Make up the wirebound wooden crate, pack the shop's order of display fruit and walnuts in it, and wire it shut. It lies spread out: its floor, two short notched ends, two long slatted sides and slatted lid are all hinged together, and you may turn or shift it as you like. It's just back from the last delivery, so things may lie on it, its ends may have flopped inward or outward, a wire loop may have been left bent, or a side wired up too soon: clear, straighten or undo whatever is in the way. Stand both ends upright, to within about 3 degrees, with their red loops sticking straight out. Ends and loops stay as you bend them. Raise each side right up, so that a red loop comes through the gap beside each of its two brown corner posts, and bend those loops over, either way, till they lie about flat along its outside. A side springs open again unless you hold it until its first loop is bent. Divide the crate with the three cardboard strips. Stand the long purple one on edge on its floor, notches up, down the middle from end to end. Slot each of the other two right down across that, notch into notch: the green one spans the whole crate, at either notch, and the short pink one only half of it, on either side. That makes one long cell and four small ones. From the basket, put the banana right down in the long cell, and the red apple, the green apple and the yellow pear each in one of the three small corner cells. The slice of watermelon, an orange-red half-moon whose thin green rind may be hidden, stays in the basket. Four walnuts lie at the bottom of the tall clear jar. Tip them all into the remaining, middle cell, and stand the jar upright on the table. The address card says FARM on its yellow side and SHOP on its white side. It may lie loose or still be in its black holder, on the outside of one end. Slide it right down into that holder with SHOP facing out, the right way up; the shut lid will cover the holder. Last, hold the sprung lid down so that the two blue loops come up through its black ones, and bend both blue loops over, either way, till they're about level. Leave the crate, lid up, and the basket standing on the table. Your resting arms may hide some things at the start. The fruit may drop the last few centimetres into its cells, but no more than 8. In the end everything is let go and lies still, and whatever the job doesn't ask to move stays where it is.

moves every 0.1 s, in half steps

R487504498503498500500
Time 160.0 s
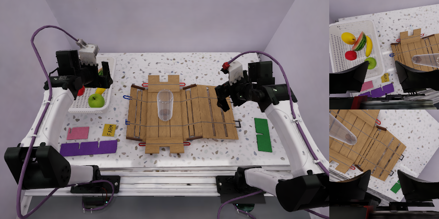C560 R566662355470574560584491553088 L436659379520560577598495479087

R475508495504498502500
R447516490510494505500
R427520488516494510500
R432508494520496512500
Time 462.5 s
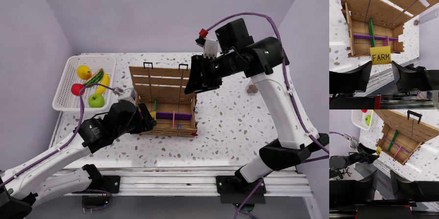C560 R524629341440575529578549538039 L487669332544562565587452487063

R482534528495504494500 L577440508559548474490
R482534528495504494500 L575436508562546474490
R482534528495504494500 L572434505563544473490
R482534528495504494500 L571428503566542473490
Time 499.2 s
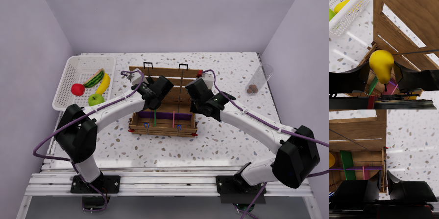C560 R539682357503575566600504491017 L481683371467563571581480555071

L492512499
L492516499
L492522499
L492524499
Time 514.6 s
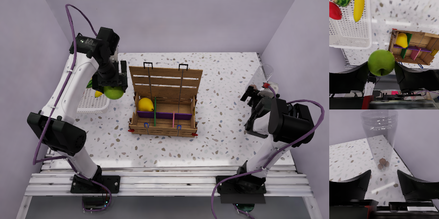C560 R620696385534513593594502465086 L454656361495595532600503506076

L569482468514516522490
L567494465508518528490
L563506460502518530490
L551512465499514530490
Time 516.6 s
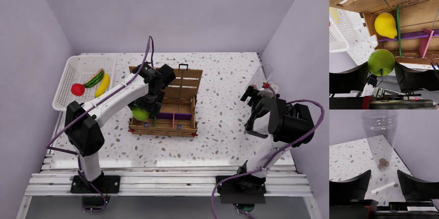C560 R620696385534513593594502465086 L478676349476593528592531476076

L503498503511498504490
L500494503510498505490
L500492503510498505490
L498488504510498505490
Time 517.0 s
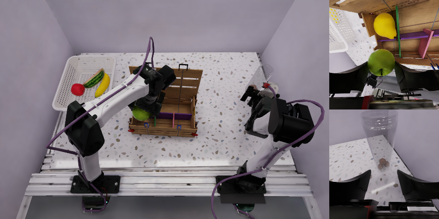C560 R620696385534513593594502465086 L479677349476593529592531476076

L498488504510498505490
L498488504510498505490
L498488504510498505490
L498488504510498505490
L500490503510498505490
L498490501507498502490
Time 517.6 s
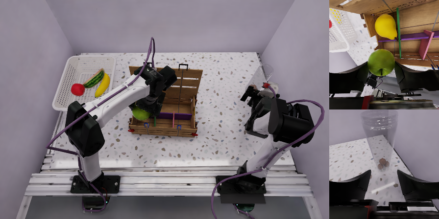C560 R620696385534513593594502465086 L479677349475592531592533478076

L498492501
L498494501
L498494501
L497494500
L497494500
L497494500
L497494500
L497494500
L497494500
L499494498
L499494498
L499494498
L499494498
L499494498
L499494498
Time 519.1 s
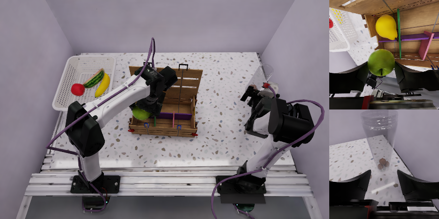C560 R620696385534513593594502465086 L479677349474591532592534479076

L499494498
L500498500503500503490
L500502500
L501510502508500509490
L503518500509500514490
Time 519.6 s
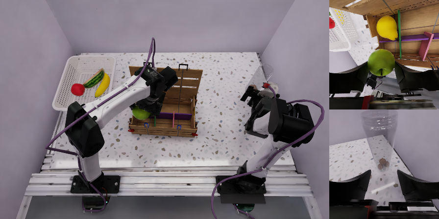C560 R620696385534513593594502465086 L479676349472590534591536479076

L504528502511500517490
L505536503513500518490
L504544507510498515490
L502552509507498512490
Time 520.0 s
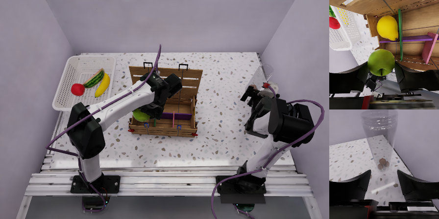C560 R620696385534513593594502465086 L479679348467586539589542481076

L502556512505498509490
L503560510501498507490
L505554509
L506552508
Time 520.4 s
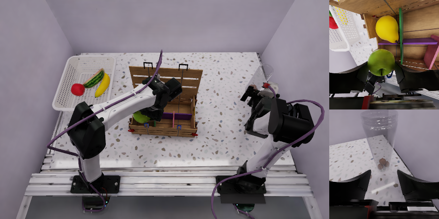C560 R620696385534513593594502465086 L479683349466585541588544483076

L505544506
L505538506
L504532505498500507490
L503530503498500507490
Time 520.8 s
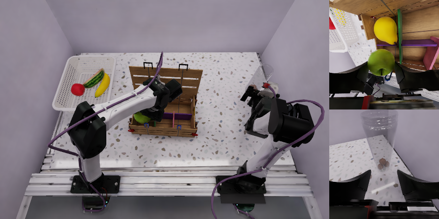C560 R620696385534513593594502465086 L479685349466585541589543483076

L500530503498500507514
L500528500495500507510
L500518500495500507509
L500508500495500507500
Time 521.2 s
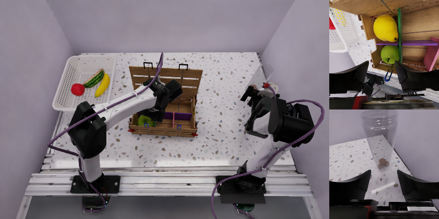C560 R620696385534513593594502465086 L479685349466584542588544484086

L500486500495500507500
L501462502495502507500
L500430503497502505500
L494412502495502507500
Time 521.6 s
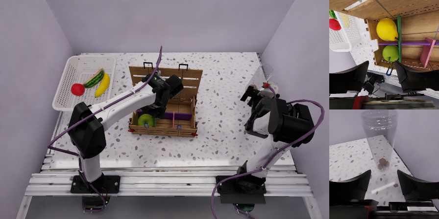C560 R620696385534513593594502465086 L480677350468584543589542484086

L471404506489506509500
L449402511485510510500
L414420522478520511500
L388432534474526509500
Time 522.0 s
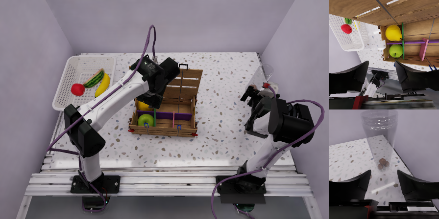C560 R620696385534513593594502465086 L475662354469584544589542481086

L386452536472530508500
L401456534479536502500
L419462531483538499500
L450476524485534497500
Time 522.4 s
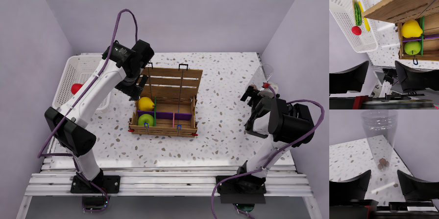C560 R620696385534513593594502465086 L459655359470587539586543471086

L450484531487534498500
L450490540489536496500
L438490547489536496500
L450490543493530495500
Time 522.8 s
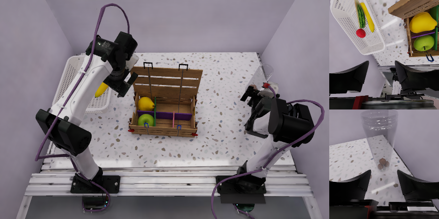C560 R620696385534513593594502465086 L447653363473589536581541458086

L449492545493532495500
L450494550493536495500
L440496556490540495500
L449498551493532495500
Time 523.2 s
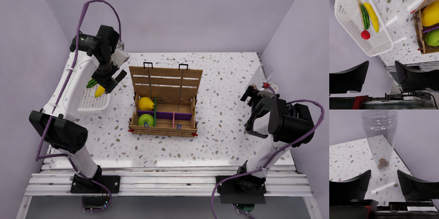C560 R620696385534513593594502465086 L436651367477591535576540448086

L451510554489536496500
L451524557485538497500
L439534564482540497500
L448534557482532497500
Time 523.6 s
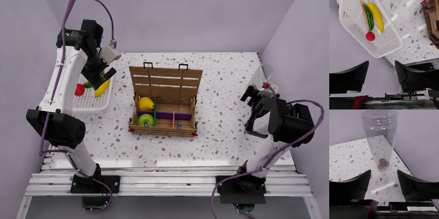C560 R620696385534513593594502465086 L426651372479592533568538438086

L451536554483536496500
L453538553482538494500
L442546552479540494500
L448542544481532493500
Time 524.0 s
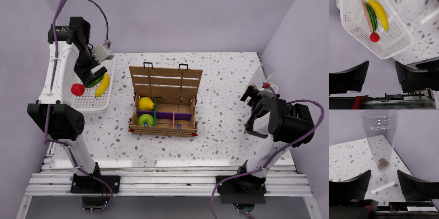C560 R620696385534513593594502465086 L416654378482594530560535428086

L447552542482534491500
L451556541481536490500
L442558546483538489500
L451552541485532489500
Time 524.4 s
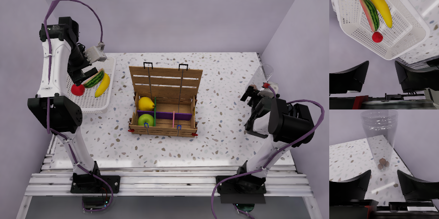C560 R620696385534513593594502465086 L406659383485596525551529419086

L454562539487532488500
L457568536487534488500
L451572544490536485500
L459562542491530486500
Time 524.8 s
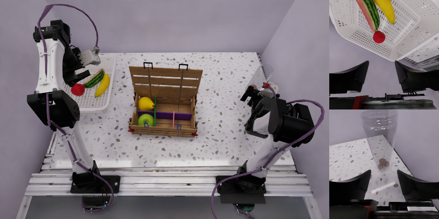C560 R620696385534513593594502465086 L398665386489597521542523412086

L462574542493526485500
L469582541494526487500
L475584539496524485500
L478596539496520485500
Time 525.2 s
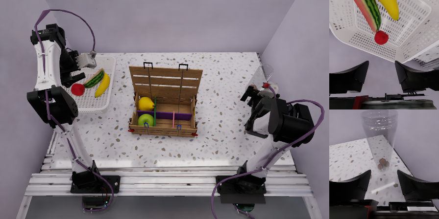C560 R620696385534513593594502465086 L392672390492598519535521409086

L486602533493516485500
L496600529493512485500
L501580526497510487500
L502570521500508487500
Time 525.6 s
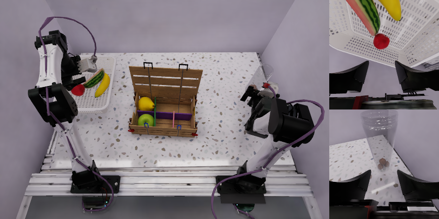C560 R620696385534513593594502465086 L390681392494599516532517407086

L503564519500506487500
L504560517500506487500
L501554517501504489500
L502550514501504489500
